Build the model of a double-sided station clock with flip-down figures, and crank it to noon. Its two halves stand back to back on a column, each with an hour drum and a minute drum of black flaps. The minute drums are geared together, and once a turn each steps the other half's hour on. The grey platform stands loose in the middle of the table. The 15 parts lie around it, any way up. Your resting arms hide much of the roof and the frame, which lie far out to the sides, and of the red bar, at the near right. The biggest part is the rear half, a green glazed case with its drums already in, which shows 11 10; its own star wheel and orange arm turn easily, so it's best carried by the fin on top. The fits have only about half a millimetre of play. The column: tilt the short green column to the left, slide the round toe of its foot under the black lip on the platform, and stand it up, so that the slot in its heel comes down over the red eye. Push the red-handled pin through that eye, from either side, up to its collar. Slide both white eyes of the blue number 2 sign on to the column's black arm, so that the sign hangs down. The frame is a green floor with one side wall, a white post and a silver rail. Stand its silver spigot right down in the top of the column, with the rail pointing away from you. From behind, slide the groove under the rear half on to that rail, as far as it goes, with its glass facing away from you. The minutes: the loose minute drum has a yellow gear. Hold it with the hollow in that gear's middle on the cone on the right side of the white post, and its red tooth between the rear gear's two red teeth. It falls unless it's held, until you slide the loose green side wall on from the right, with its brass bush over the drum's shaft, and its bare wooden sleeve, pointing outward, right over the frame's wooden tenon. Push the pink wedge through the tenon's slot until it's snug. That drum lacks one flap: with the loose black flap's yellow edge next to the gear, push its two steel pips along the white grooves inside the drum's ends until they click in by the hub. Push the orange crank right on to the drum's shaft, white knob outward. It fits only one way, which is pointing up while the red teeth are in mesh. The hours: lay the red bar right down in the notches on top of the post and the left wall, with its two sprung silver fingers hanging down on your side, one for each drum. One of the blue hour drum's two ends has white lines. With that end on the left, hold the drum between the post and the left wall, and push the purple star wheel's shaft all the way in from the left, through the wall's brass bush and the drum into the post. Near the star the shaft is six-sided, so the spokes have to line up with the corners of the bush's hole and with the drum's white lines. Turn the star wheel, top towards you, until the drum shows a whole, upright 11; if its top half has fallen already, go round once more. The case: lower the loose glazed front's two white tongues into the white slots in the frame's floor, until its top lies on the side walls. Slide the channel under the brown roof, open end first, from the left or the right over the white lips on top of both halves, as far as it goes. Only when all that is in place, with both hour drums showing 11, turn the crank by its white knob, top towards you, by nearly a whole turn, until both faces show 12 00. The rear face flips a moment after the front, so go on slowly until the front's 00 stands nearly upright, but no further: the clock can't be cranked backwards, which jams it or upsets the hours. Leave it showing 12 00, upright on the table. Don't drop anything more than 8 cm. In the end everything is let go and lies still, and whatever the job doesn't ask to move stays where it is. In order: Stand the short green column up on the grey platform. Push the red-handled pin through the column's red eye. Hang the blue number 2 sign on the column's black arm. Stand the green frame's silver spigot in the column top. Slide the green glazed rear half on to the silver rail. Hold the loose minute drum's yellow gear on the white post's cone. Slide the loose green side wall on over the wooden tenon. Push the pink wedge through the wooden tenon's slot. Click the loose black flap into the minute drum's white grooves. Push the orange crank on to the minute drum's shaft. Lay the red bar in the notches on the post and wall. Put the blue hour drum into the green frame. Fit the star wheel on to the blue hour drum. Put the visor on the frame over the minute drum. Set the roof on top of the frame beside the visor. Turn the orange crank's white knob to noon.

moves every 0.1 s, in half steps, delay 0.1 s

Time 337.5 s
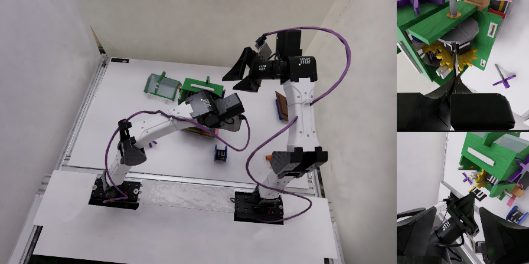C562 R530638374427552544562577513070 L510674365510580559479559422002

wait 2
L501500503
L502504505502500501499
L502506507
L503508510504500501499
L503506510
L501506509
L499508508
L499508508
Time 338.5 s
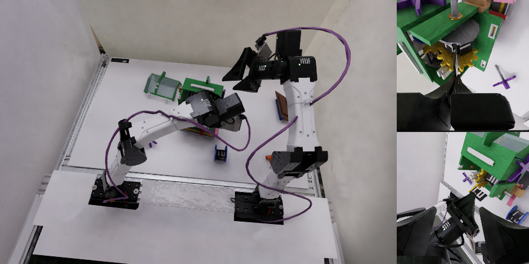C562 R530638374427552544562577513070 L511673365510580559479560423002

L499508508
L498502506
L498498506
L499498504
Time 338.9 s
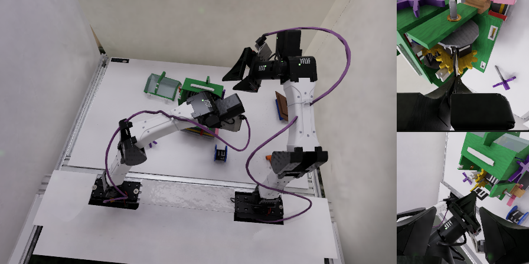C562 R530638374427552544562577513070 L511675366510580559479560423002

hold
hold
hold
hold
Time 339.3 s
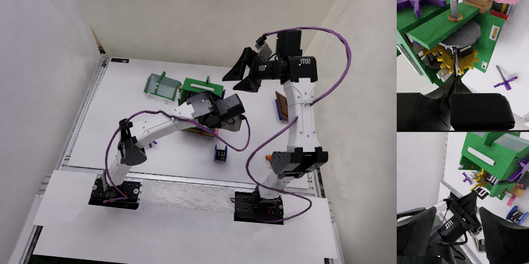C562 R530638374427552544562577513070 L511675366509579560479561423002

hold
L500500500
L499502502
L501504503
L501504504
L502502505
L502504505498502499498
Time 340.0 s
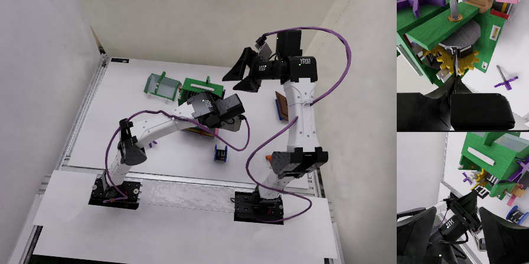C562 R530638374427552544562577513070 L511675367509579560479561423002

L503504503
L502504501
L503504497
L503504497
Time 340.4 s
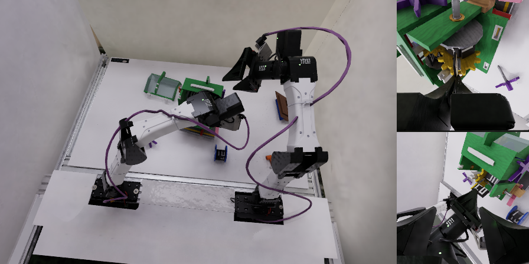C562 R530638374427552544562577513070 L510675368508579560478561423002

L503502497
L503500497
L503500497
L503500497
L503500497
L503500497
hold
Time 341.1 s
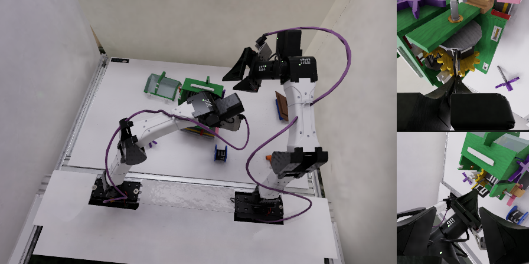C562 R530638374427552544562577513070 L511676368509580560478560423002

hold
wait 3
L503498499
L505498498
L505498498
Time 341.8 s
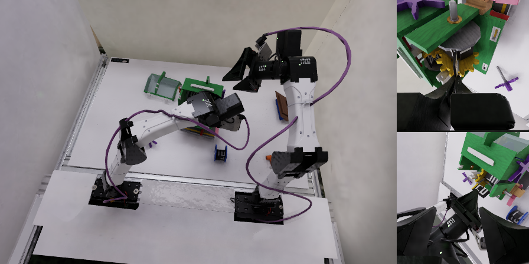C562 R530638374427552544562577513070 L511676367509580559478560423002

L506500496
L506506494
L506508494497500503498
L506510494
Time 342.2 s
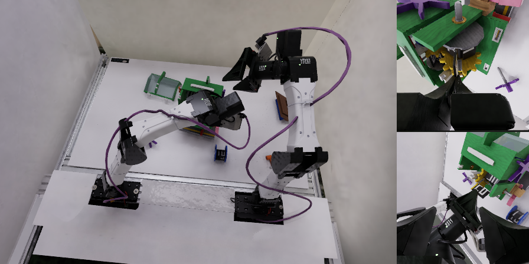C562 R530638374427552544562577513070 L511675368511579560479561423002

L505512493
L505512493
L504514495
L504514495497500501499
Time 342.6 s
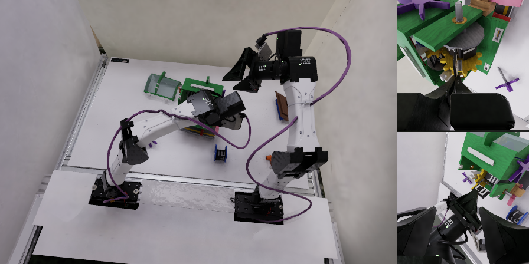C562 R530638374427552544562577513070 L512674368510580560479560423002

L503516497496502499499
L504516501
L503518503496504494499
L504508508499506491498
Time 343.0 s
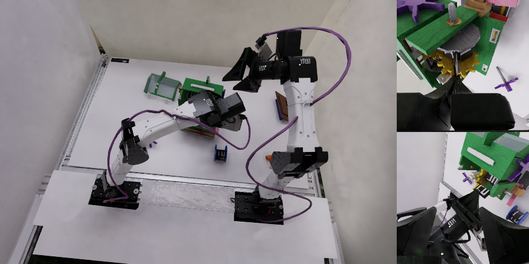C562 R530638374427552544562577513070 L512677367509581558477559422002

L503502510500506489499
L500500500500500500499
L500500500500500500499
hold
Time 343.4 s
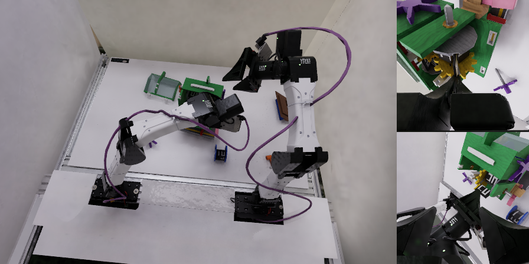C562 R530638374427552544562577513070 L511678367510581558478559422002

hold
hold
hold
L499504497505502498499
L499506497513502494499
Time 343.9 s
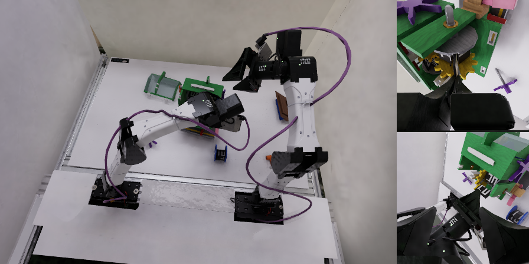C562 R530638374427552544562577513070 L511678367510581558478559422002

L499506497520504492499
L500500500500500500499
L500500500500500500499
hold
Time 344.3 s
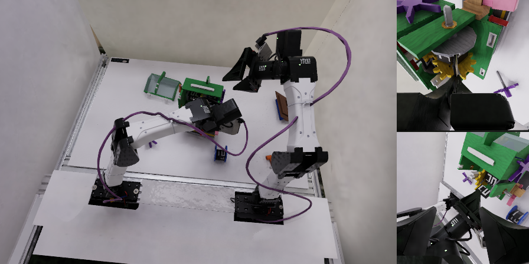C562 R530638374427552544562577513070 L511679367512578562479563425002

L494504498
hold
hold
L496502499
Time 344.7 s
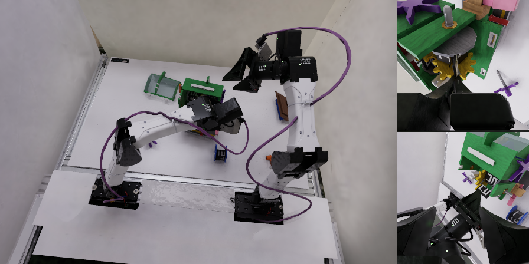C562 R530638374427552544562577513070 L511679367511578561478562425002

L496502499
hold
hold
hold
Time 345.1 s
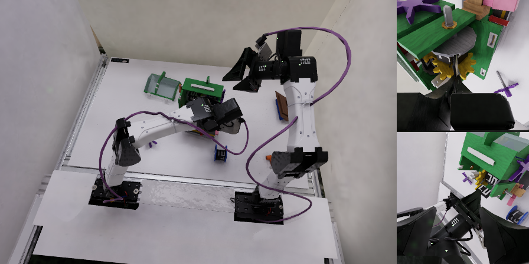C562 R530638374427552544562577513070 L511679367512578562479563425002

hold
L496502499507500498499
L496504499514500497499
L498506499519500494499
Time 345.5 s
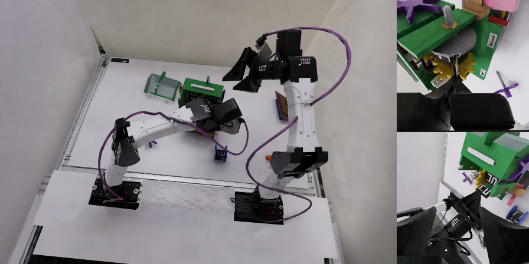C562 R530638374427552544562577513070 L511680367513577563480564426002

L499506502523500495499
L502498507527500495499
L503482510533500491499
L502470511536500489499
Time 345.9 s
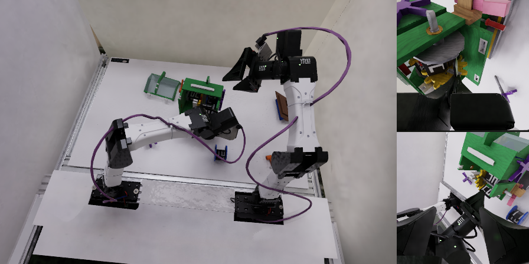C562 R530638374427552544562577513070 L511686366514574566479568429002

L502464511536500488499
L502464513536498488499
L503464514539498486499
L503462516540496484499
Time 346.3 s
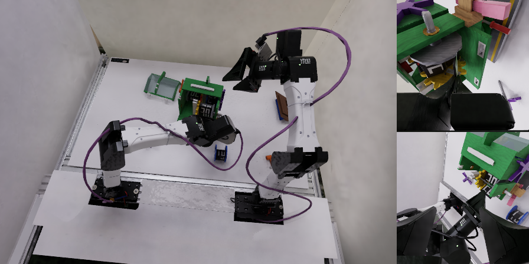C562 R530638374427552544562577513070 L510687365518566573480575437002

L503460516540496484499
L505460517538494484499
L504458518536494483499
L505458521531494486499
